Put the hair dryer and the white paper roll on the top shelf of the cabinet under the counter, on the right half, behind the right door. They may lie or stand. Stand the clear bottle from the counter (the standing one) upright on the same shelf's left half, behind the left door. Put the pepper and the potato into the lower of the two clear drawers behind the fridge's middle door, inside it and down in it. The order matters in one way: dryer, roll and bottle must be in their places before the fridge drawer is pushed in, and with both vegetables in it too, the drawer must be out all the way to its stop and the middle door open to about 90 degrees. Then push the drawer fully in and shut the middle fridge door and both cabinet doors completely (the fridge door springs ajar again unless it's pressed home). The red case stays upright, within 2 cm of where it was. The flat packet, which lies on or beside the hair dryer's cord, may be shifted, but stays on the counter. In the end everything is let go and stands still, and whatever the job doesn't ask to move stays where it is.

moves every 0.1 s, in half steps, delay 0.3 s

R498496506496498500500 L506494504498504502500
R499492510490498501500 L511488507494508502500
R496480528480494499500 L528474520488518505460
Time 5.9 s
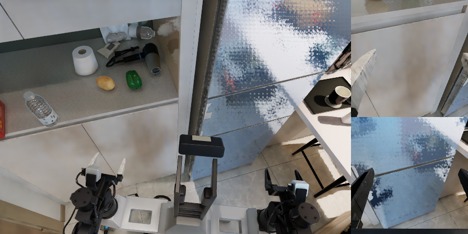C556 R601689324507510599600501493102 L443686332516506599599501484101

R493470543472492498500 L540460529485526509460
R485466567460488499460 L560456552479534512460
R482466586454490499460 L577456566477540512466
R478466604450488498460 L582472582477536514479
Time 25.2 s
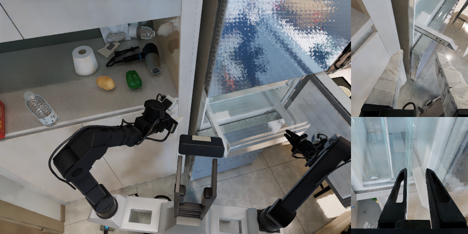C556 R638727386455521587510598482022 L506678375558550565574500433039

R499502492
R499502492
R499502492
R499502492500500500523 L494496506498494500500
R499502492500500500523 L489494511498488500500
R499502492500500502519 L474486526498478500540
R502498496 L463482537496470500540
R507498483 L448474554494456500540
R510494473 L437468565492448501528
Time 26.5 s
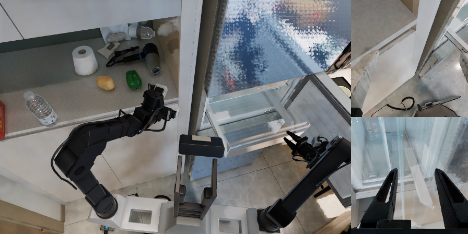C556 R638729382455521587509598481044 L492673387529555578594498466098

R426426475526476476540 L421472570496442502500
R408414473530472472540 L423476566496444502500
R398410473534470469540 L434482553496452500500
R394408476536468469524 L445486544498462500500
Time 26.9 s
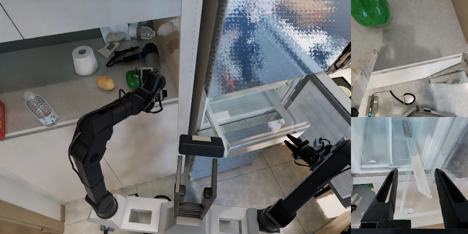C556 R632722375450518584519598490051 L476667400493560579599499510100

R390412480538466467511 L464490529500476502500
R390412482538466467500 L477494520502484502500
R389414484538466467500 L491498509502492500500
R387416484540466469500 L496500504
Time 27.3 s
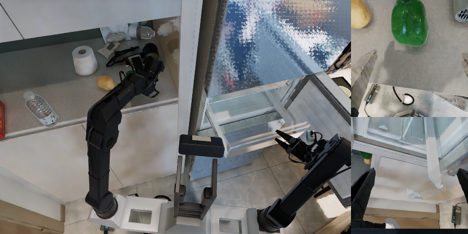C556 R613707371436513576538591516100 L463664410469562572592500540100

R384420482540466469500
R382424483542468469500
R382422483542468473500
R382422483546468475500
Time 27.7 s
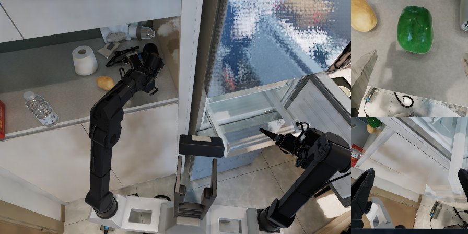C556 R591693369423512563549575545101 L461663411465561571590500544100

R382426481544470477500
R384428478543470479500
R400438479537474483500
R418446482533478488500
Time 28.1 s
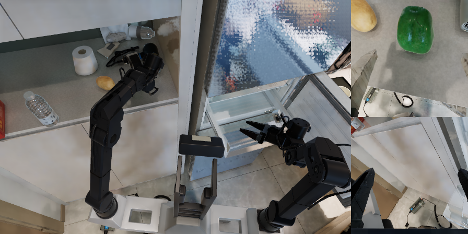C556 R568681367414514550549550571101 L461663411465561571590500544100

R445462486523484492500
R465472491516490497500
R486482497510496499500
R496488498506498500500
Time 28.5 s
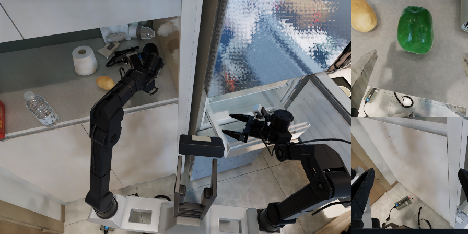C556 R550672364409515539542528587101 L461663411465561571590500545100

R500490498
R500490498
R500490498
R500490500
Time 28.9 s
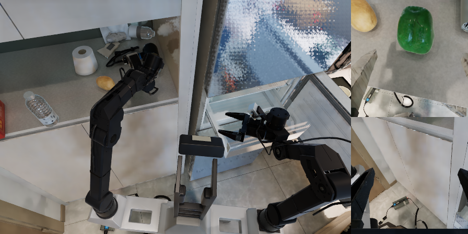C556 R547670363408515537540524588101 L461664411465561571590500545100

R500490500
R500492498
R500492498
R500492498
R502492498
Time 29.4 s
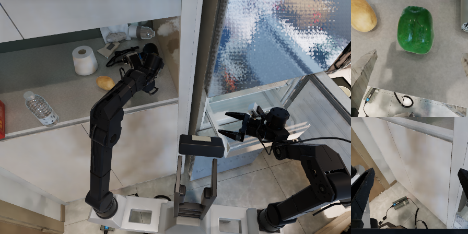C556 R547670363408515537540524589101 L461664411465561571589500545100

R502492498
R502492498
R502492498
R502492498
R500494500
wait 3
L496502502494502496500
L494504506488504495500
L487512519477508490500
L486520527471510486500
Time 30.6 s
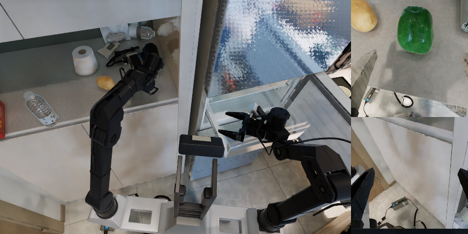C556 R547670363408515537540523589101 L461664411465562570590500544100

L479532540481504491500
L479542546492502497500
L481552544
L481558546
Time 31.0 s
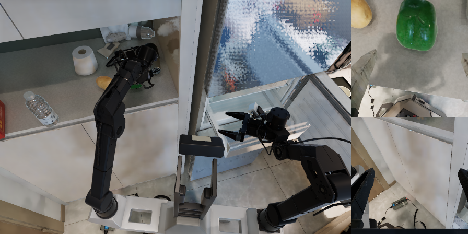C556 R547669363408515537540523589101 L459667415473574561592500540100

L485556537
L488550531
L492536525
L493528521
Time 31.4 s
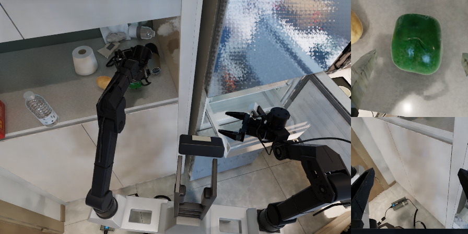C556 R547669363408515537540523589101 L455676424474576560592500540100

L497516510
L500508504
L502500502500502498460
L502500502500502498460
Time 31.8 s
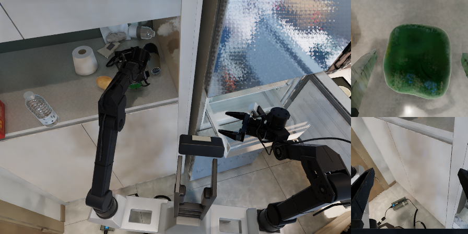C556 R547669363408515537540523589101 L453683428474576559592501540100

L502500500500500500460
L502500500500500500460
L504500500500502500460
L502500500500502500460
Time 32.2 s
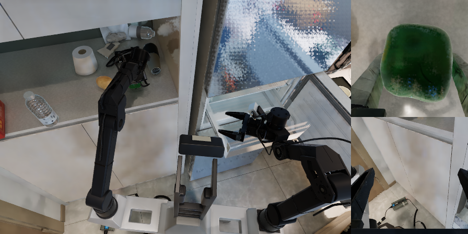C556 R547669363408515537540523589101 L453683428474577559592500540070

hold
hold
hold
hold
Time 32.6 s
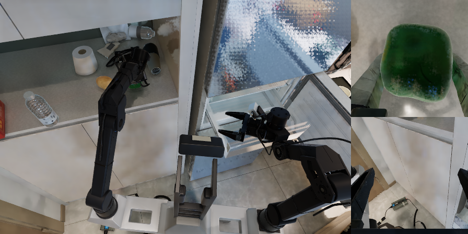C556 R547669363408515537540523589101 L453683428474577559592500540069

hold
L501488492
L499478486
L498458472
L499442464502500496490
L521452462503504484490
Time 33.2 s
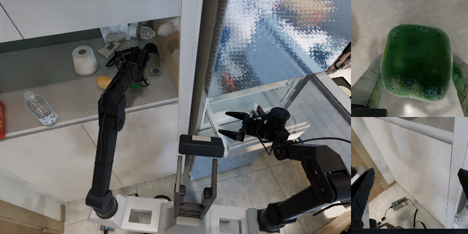C556 R547669363408515537540523589101 L452683428474577558592501540069

L542474465502508474490
L569498453497512460490
L586508443494514450490
L599506432494518442490
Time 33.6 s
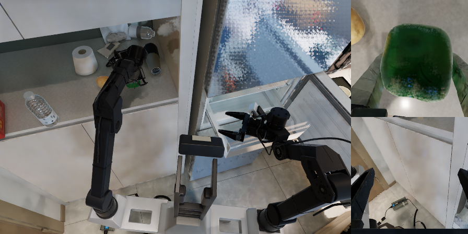C556 R547669363408515537540523589101 L454675421480578559592494538069

L607502428495520438490
L609502426493520438490
L609504424491520436490
L607504424491520436490
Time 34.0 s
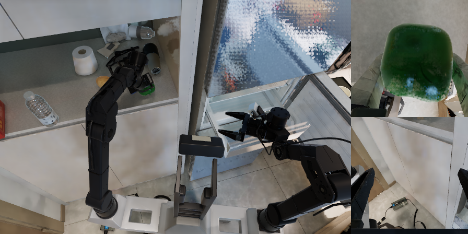C556 R547669363408515537540523589101 L472676411518581556587460529069

L605502424491522438490
L601498426492522440490
L595498429492522442490
L587494433492520446490
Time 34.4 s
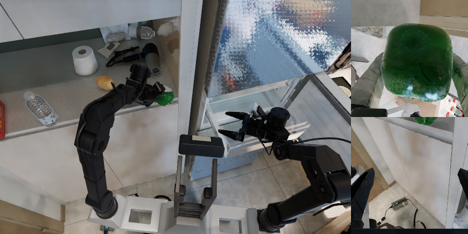C556 R547669363408515537540523589101 L495676397560565547563426523069

L580494438492520450490
L572494443493520454490
L568498445491520459490
L560498449491518463490
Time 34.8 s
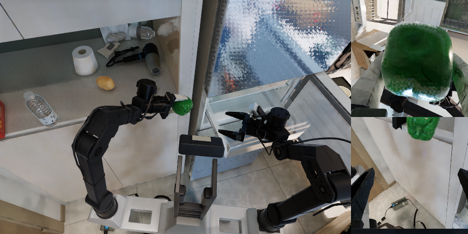C556 R547669363408515537540523589101 L513674384587536534531407521069

L555496452494516466490
R490502503 L540498465496512476490
R479504508 L528500474499510484490
R455508517 L513500487499504492490
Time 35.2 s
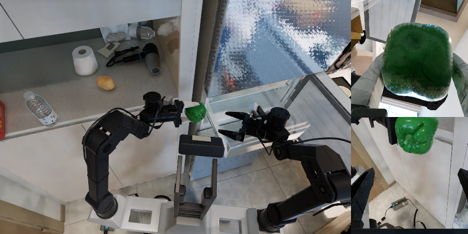C556 R547669363408515537540523589101 L526671375597510522505403525069

R438514525 L506500494
R432516525
R434518525 L504498498
R443514522 L502498498
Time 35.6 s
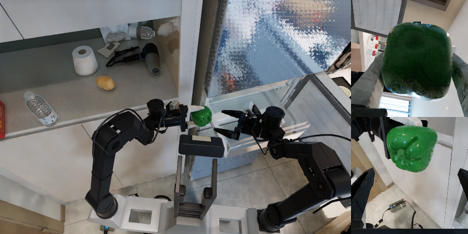C556 R542669366409514538540521589101 L530671371599501517496403526069

R453512518 L502498498
R463510513
R469510512
R482508507
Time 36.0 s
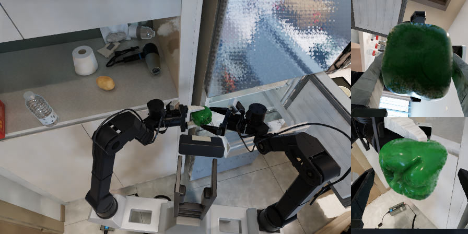C556 R530671370408514537540521589101 L530671370599501517496403526069

R494506502
R498502500498500500460
R498502500498500500460
R500502500498500500460
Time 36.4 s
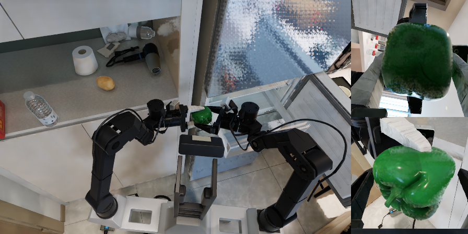C556 R526672372408514537539521590101 L530671370599501517496404526069

R500502504498502500460
R500504502498502500460
R500504502498502500460
R500502504
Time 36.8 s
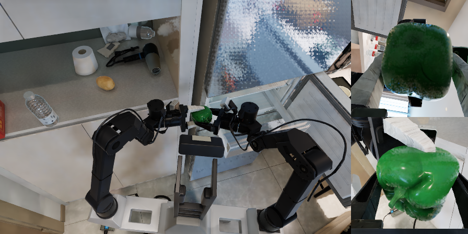C556 R525672371408514536538521590077 L530671371598501518496404526069

R502502504
R502504504
R500504504
R500502502
R500504502
R500504504
R502504504
R502504504
R500504504
R500504504
R500504504
R500504504
R500504504
R500502504
R500502502
hold
R502502504 L502500500500500500530
R502502504 L502500500500500500530
L500500500500500500524
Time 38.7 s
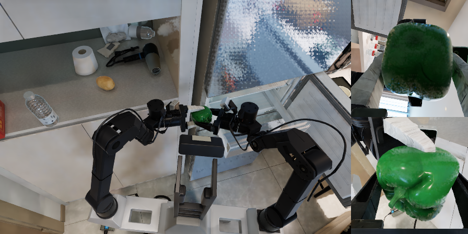C556 R525672371408514536538522590077 L530672371598501517496404527069

L495500512500494500505
L493502515500492500500
L493502517500492500500
L493502517500494500500
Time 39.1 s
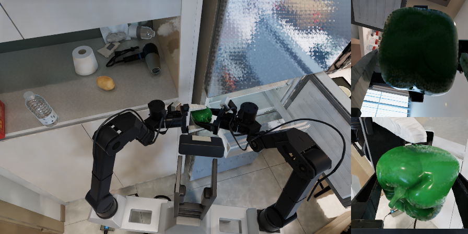C556 R525673372408515537539522589077 L531671368599501513497404527098

L483502513500492502500
L471504512498492502500
L440502508498492500500
L416500508500492500500
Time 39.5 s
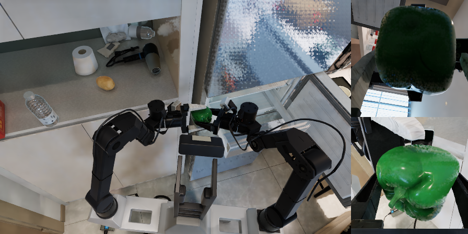C556 R525673372408515537539522589077 L531671368599500513497403526098

R512498495 L413502510500488504500
R521496490 L419504514498484506500
R541496487 L436506527499478516500
R555500484500502498490 L447510540500472526500
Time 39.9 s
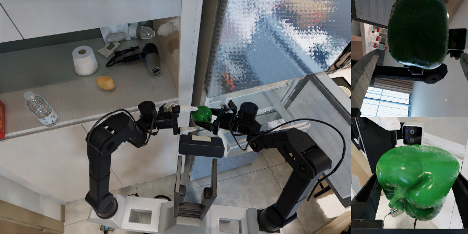C556 R525673372408515537539522589077 L521671366599500512497403526098

R563518505495510492490 L449506548498468532494
R562534523493516488490 L448502552501466534494
R571556541489520485490 L442500554501464538500
R582572550487524483490 L438500555499462542500
